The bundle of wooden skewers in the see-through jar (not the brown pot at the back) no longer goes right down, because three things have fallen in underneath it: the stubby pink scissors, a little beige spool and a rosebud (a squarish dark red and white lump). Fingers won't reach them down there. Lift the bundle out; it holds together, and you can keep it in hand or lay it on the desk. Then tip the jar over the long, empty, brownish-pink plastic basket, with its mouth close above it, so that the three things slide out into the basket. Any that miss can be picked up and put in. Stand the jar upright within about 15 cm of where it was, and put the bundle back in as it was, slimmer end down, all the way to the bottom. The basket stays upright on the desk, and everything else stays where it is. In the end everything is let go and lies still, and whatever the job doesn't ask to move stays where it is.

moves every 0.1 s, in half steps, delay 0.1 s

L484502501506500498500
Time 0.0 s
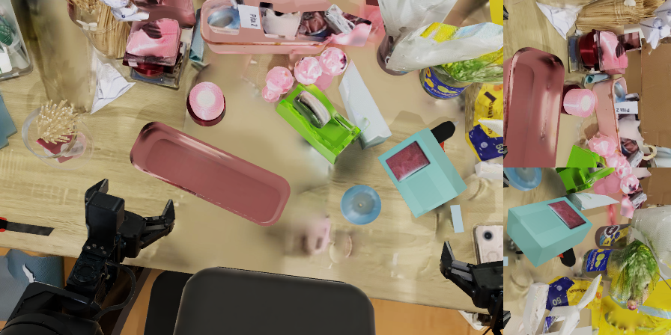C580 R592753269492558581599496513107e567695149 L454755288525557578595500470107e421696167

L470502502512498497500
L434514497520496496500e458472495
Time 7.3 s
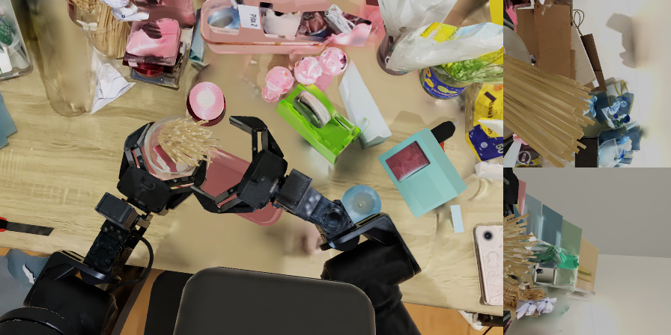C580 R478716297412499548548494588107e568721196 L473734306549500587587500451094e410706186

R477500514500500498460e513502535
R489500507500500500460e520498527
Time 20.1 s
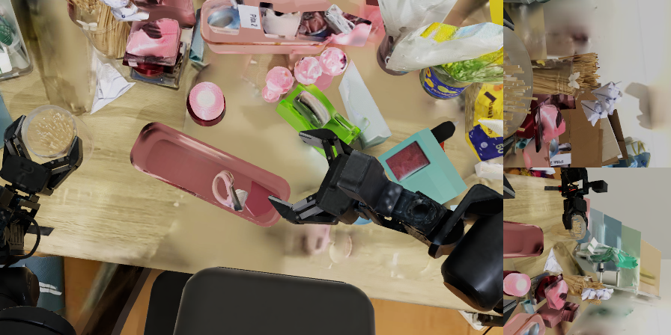C580 R509713289418542540544500590094e616692212 L414759317537500593593500463094e404710204

hold
hold
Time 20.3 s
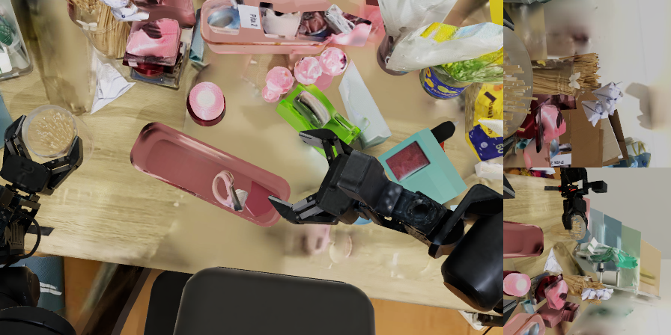C580 R509713289418542540544500590094e616692212 L414759318537500593593500463094e405710204

hold
L500504500500500500514
L500504500500500500513
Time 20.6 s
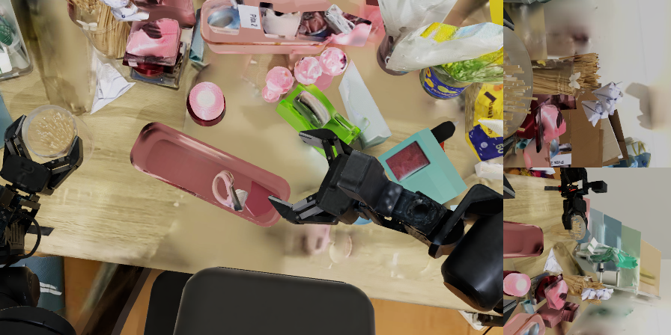C580 R509713289418542540544500590094e616692212 L414759318537500593593500463094e405710204

L495502486500500500512
L488504469
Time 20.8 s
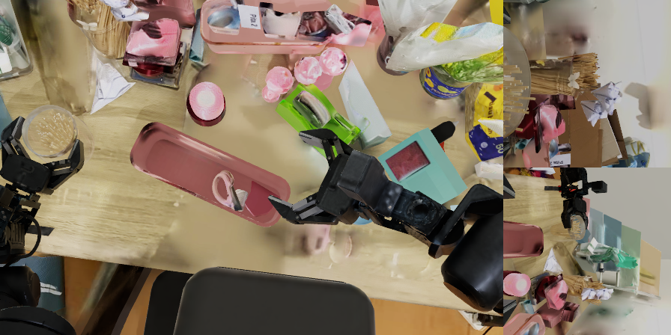C580 R509713289418542540544500590094e616692212 L414759318537499593593500463104e405710204

L473504438
L465500416
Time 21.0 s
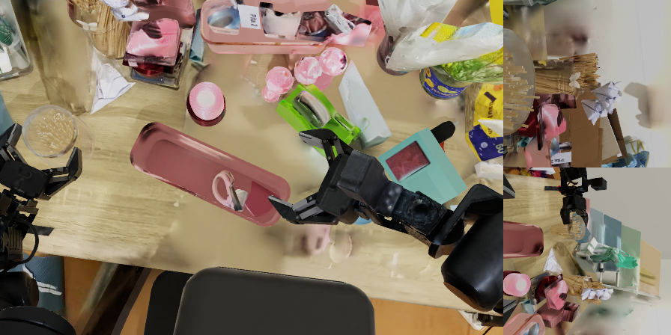C580 R509713289418542540544500590094e616692212 L413759314537499593593500463107e404710202

L462504405
L462502405
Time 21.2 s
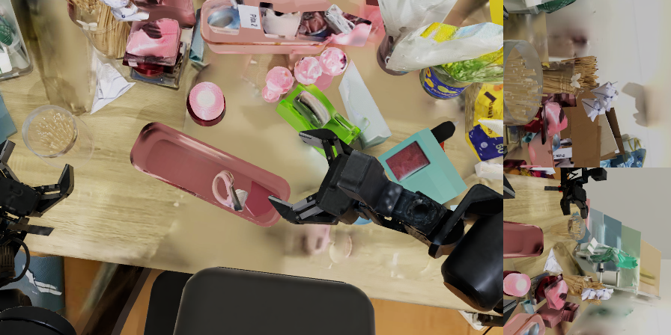C580 R509713289418542540543500590094e616692212 L409758306538499593593500462107e404707197

L470504426
L478506446
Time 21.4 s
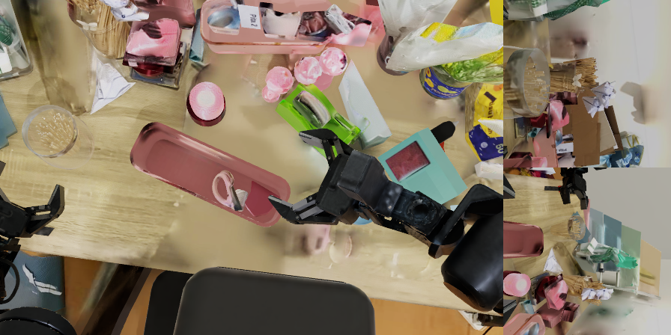C580 R509713289418542540543500590094e616692212 L406758297538499593593500462107e403705193

L488504473
L493504489
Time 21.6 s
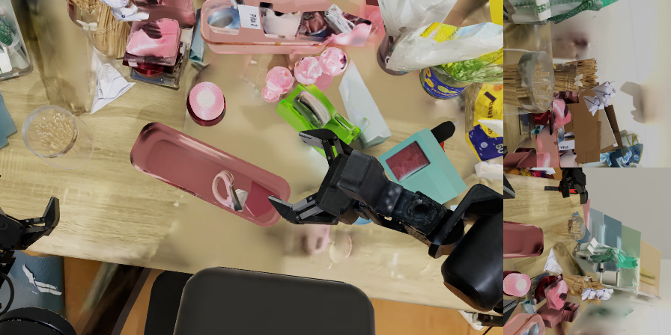C580 R509713289418542540543500590094e616692212 L405758293538499593593500462107e403704191

L496504496
L498504498
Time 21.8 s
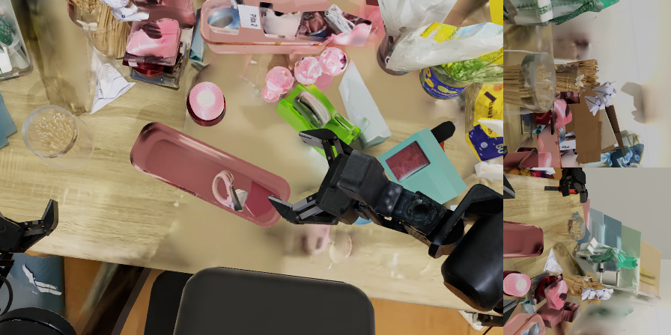C580 R509713289418542540543500590094e616692212 L404758293538499593593500462107e403704190

L498502498
hold
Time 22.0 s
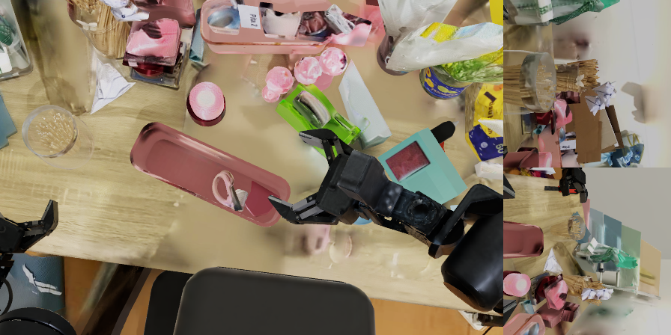C580 R509713289418542540543500590094e616692212 L404758292538500593593500462107e403704190

hold
hold
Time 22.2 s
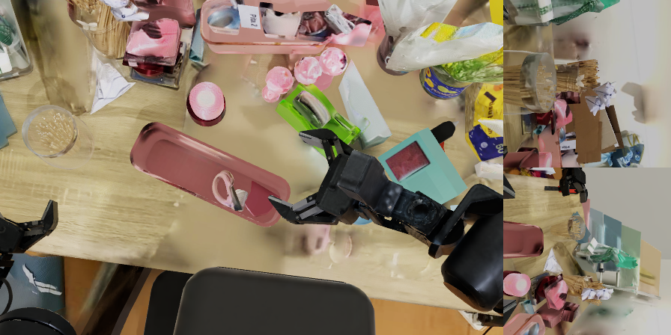C580 R509713289418542540543500590094e616692212 L404758292538500593593500462107e403704190

hold
hold
